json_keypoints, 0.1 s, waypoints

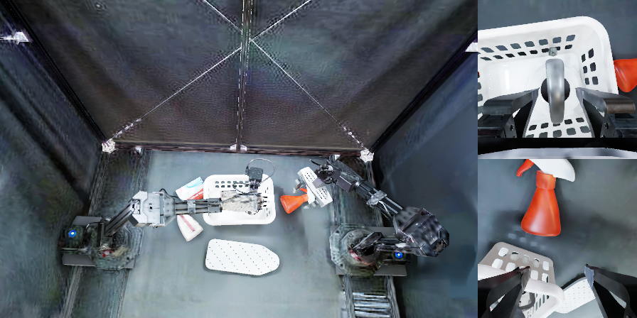R 163 -241 145, -18 30 -94, -86 -51 0, 62. L 163 -52 128, 41 -6 -91, -9 -100 3, 48. Camera -222 23 1245, 44 -2 -90, 3 -100 3
{"right": {"points": [184.2, -277.0, 257.4, 198.1, -220.4, 144.8, 127.7, -262.5, 144.8]}, "left": {"points": [113.5, -45.0, 236.9, 159.5, -86.3, 128.5, 165.7, -18.2, 126.8]}}

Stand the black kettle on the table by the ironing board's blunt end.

{"right": {"points": [184.7, -276.8, 257.9, 197.5, -221.0, 144.7, 127.1, -263.0, 145.7]}, "left": {"points": [118.4, -44.5, 222.4, 164.2, -82.0, 112.7, 169.1, -14.6, 112.6]}}
